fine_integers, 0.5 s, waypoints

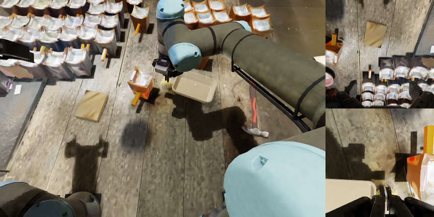R 511 -29 146, 0 0 -100, 35 94 0, 5. L 377 362 420, 49 0 -87, 0 100 0, 88. Camera 80 2 755, 42 -1 -91, -1 -100 1
51090,-2947,14564,-5517,-30926,-10,451,37719,36224,42014,-38,26346,46,8758

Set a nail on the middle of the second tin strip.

51357,5120,15107,-5524,-30924,-21,0,37720,36227,42019,-38,26345,47,8760
